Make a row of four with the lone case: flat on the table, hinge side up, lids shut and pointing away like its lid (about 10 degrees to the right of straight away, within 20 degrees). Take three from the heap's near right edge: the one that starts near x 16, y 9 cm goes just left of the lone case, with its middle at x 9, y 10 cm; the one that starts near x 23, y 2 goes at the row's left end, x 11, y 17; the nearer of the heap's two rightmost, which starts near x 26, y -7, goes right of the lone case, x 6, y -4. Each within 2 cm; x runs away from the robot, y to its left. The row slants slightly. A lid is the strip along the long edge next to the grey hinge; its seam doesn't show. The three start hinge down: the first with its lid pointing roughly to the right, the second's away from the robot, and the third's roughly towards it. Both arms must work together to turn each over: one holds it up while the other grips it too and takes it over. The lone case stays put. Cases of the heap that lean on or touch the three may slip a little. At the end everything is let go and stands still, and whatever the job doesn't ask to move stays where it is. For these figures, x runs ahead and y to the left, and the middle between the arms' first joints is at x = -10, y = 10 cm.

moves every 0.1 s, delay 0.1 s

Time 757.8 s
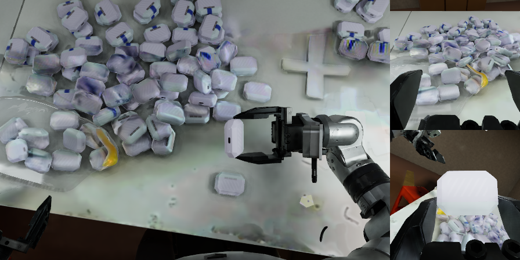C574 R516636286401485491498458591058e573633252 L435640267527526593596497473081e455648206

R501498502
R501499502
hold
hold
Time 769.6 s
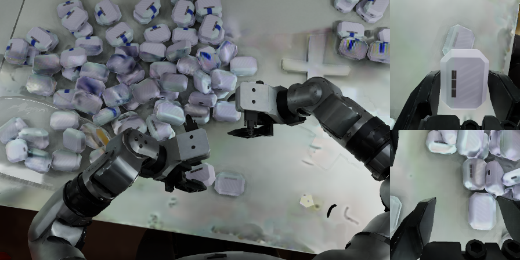C574 R516664304430572506504495600061e572618265 L505669276566574488513474404042e448639253

R505508511498503490500 L493507508510505511490
R505507510498502490500 L493507508510505510490
R505506510499502491500 L494506508510504509490
R505506509499502491500 L494505509510504509490
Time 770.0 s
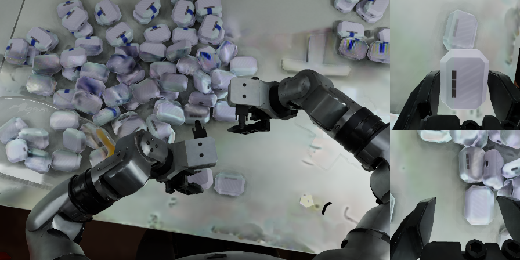C574 R516667306439579504504498600061e569617268 L504672275555583488506482402042e448637255

R505505509499502492500 L495503510509503508490
R505503508500502494500 L495502510507501505490
R505502508501502495500 L496501510507500504490
R504502507501501495500 L497501510507501504490
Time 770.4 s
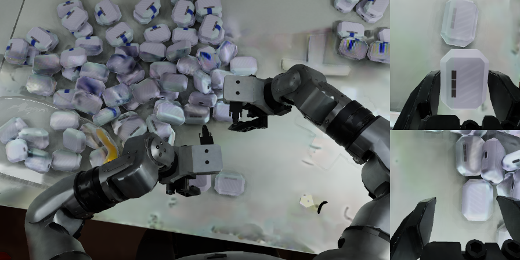C574 R517670308446584503505500600061e566617271 L503674275547587489501487401042e449635257

R502502508501501495500 L497501511508502505490
R503502508500501494500 L497501510508502505490
R503502509500502494500 L497501510508502505490
R504502509501502494500 L497501510508502504490
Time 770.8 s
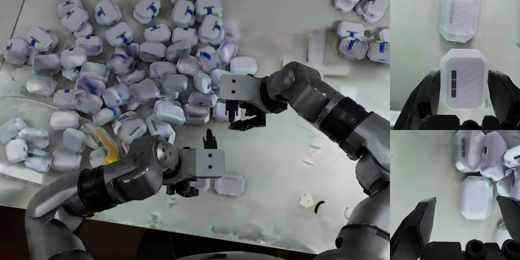C574 R517671309450587502505501600061e564617272 L502675275542590490496491400042e449634259

R504502508501502494500 L498501511508501504490
R504502509501501494500 L499501511508501503490
R503502509501501494500 L499501511508501503490
R504502509501501494500 L499501511508501503490
